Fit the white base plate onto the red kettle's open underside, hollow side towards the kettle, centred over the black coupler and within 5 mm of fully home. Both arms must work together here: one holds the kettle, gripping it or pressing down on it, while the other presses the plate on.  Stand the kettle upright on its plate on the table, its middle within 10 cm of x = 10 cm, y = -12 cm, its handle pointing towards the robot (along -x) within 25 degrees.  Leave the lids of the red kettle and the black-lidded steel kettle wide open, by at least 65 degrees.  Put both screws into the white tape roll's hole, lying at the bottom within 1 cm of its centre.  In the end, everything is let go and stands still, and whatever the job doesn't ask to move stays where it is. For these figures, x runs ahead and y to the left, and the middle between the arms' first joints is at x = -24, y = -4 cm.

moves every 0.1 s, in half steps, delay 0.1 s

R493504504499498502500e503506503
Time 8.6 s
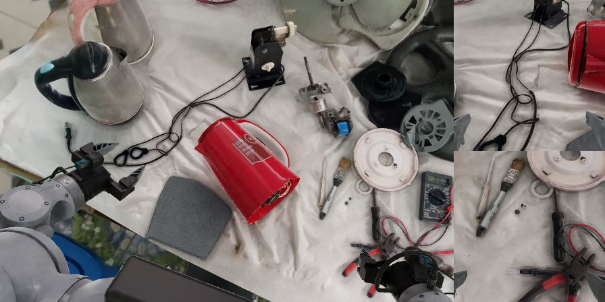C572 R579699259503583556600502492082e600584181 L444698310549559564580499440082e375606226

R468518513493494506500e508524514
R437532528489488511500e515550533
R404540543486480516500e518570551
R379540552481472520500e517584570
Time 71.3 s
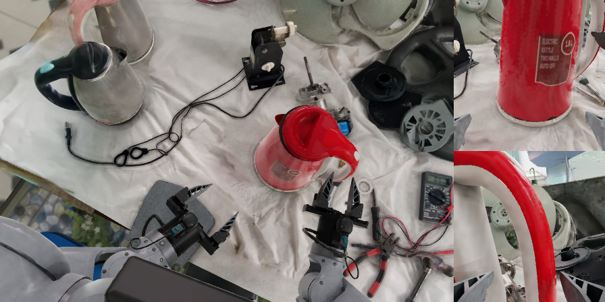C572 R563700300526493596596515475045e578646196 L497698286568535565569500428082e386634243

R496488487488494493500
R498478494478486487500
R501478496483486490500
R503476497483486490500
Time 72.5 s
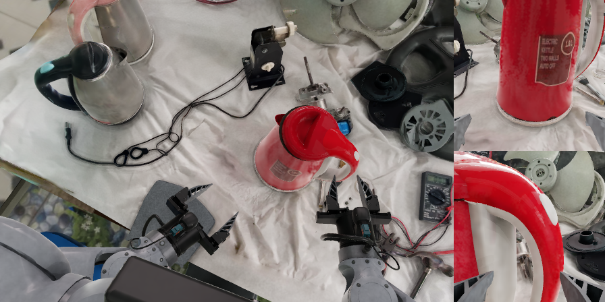C572 R561689297503528596600491499045e597621189 L497698286568535565569500428082e386634243

R503472503482486488500
R502470501480484487500
R503470503485488490500
R503472503482488488500
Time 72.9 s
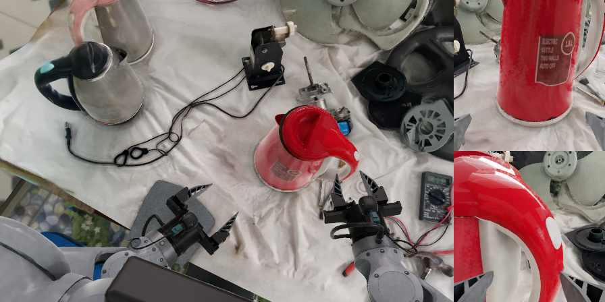C572 R561684297496541591598484511045e601610189 L497698286568535565569500428082e386634243

R495472505478484487500
R500472508487488489500
R498472509485486490500
R493476506476482488500
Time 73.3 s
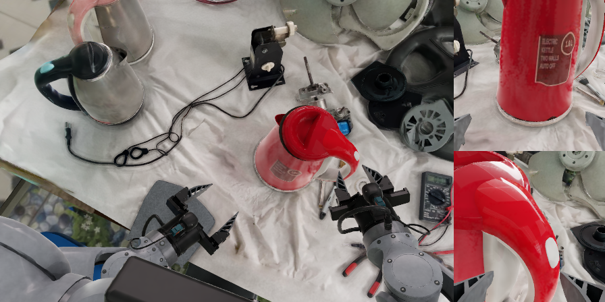C572 R561680298491554584595480523045e603603190 L497698286568535565569500428082e386634243

R499472511487488491500
R497474513487488491500
R492480508475482486500
R494474514489488491500
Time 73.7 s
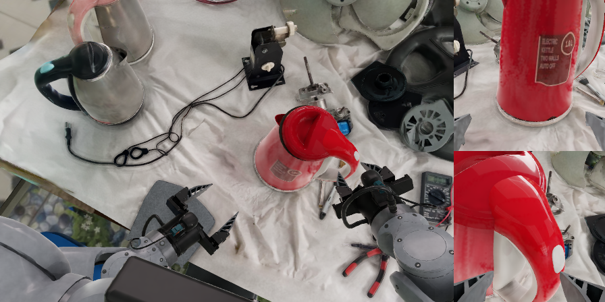C572 R560678298487568572590477537045e604600191 L497698286568535565569500428082e386634243

R489474520492490494537
R487484512478486489537
R489476520485488492523
R484476525490488492505
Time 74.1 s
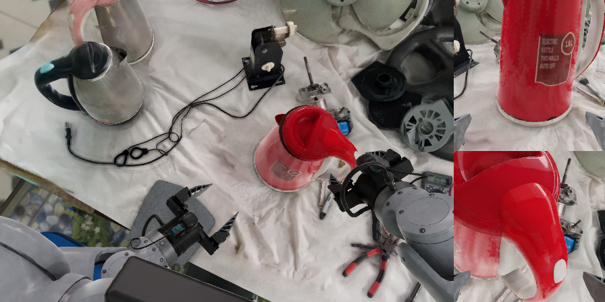C572 R558674300486578562584477548080e604604194 L497698286568535565569500428082e386634243

R483482521483486490500
R482480524486488494500
R480482526488488493500e502514562
R477486523483486490500e512468582
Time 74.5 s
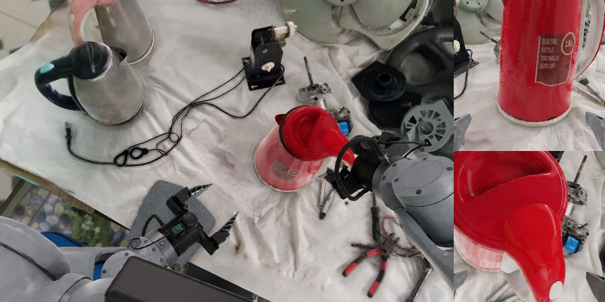C572 R555672303486585550578478558082e604609203 L497698286568535565569500428082e386634243

R481480528485486490500
R491478534486486487500
R491478536486484485500
R489476536486484485500
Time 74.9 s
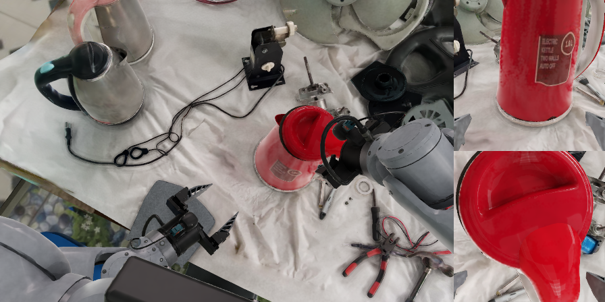C572 R550672305486592536572484568082e605600219 L497698286568535565569500428082e386634243

R493480527493490489500
R492486525495490491500
R486496516487490491500
R484494519485488492500e471444566
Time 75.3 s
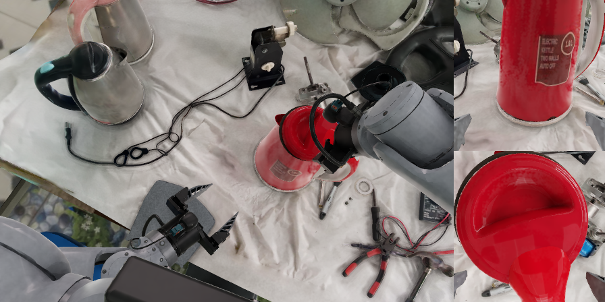C572 R548669309490596527565486575082e602589232 L497698286568535565569500428082e386634243

R487490520489488491500
R491492519491490490500
R487496514490492492500
R489498511490492494500e464450543
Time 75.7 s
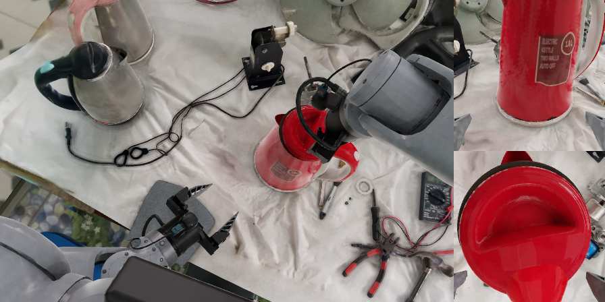C572 R546668313493598518559490580082e597580243 L497698286568535565569500428082e386634243

R491498511492492494500e461446540
R497494513493494491500
R495496512492494494500
R496500507495496495500
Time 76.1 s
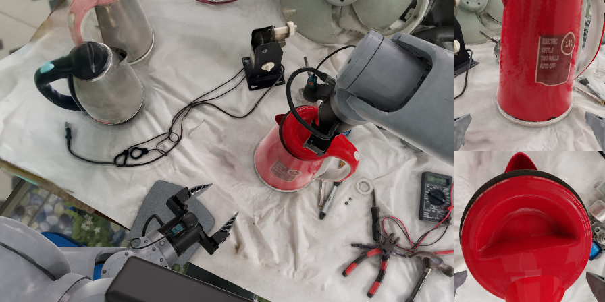C572 R544667314496599511555493583082e590572250 L497698286568535565569500428082e386634243

R496500507497496497500e467462522
R495500504495496497500e461454523
R501494510496496493500
R498496507496496495500
